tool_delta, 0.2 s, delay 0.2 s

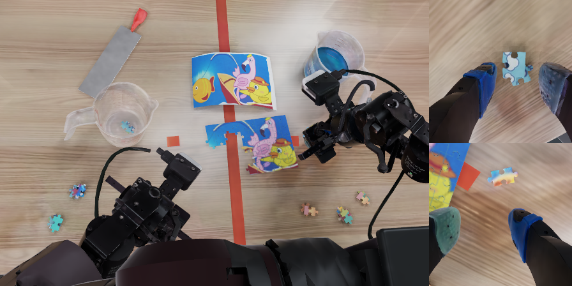R 319 809 299, -12 97 19, 82 -2 58, 33. L 47 838 161, 13 98 17, 81 0 -59, 30. Camera 853, 16 93 32, 99 -17 0

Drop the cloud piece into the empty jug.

R462472489494498533499 L500500500500500500499
